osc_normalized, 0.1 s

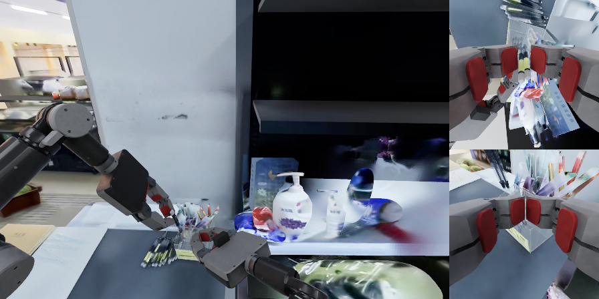R 600 91 110, 70 58 -42, 64 -77 0, 8. L 598 178 187, 27 -41 -87, 96 12 24, 15. Base. Camera 65 1 674, 91 1 -41, 1 -100 0

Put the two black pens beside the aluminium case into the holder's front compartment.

[0.000, 0.000, 0.000, 0.000, 0.000, 0.000, 0.86, 0.001, -0.003, -0.032, -0.005, 0.006, 0.002, 0.72, 0.000, 0.000, 0.000]
